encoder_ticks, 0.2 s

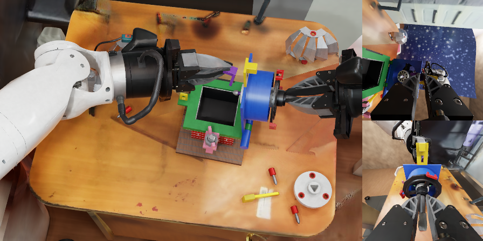R joints -27 -33 -8 -71 55 -16 47, 446 -173 171, 19 82 -54, 97 -22 0, 12. L joints 42 -64 -16 -54 -125 48 -28, 479 -57 216, 14 -98 -12, 8 -10 99, 6. Camera 95 19 924, 39 -1 -92, -2 -100 0
1739,1673,1960,1238,2674,1869,2580,12,2528,1321,1862,1438,624,2592,1735,6

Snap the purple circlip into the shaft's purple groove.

1739,1673,1960,1238,2674,1869,2580,0,2539,1317,1861,1440,592,2586,1745,0
